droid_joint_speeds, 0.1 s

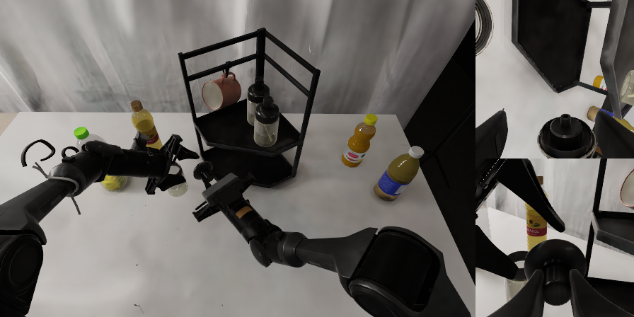R joints 56 115 -58 17 -51 -15, 369 104 169, 77 63 -9, 64 -77 9, 22. L joints 0 97 -62 -64 47 4, 398 165 172, 43 -63 -65, 42 -50 76, 73. Camera 2 1 717, 62 5 -79, 5 -100 -3

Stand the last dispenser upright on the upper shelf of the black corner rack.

[-0.13, -0.56, 0.37, -0.12, 0.67, -0.56, 0.82, -0.21, -0.02, 0.31, 0.20, -0.58, 0.05, 0.26]
